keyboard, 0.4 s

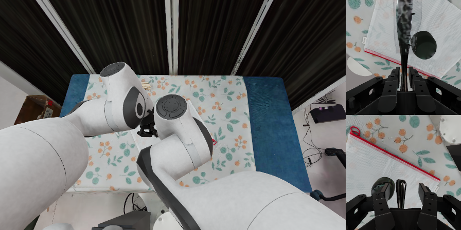R -9 692 178, -1 100 0, -59 0 -81, 50. L -66 691 229, 28 94 -20, 60 -1 80, 16. Camera 864, -1 92 40, 100 1 0

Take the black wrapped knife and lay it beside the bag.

R> x1 L> d1 r2 s1 x16
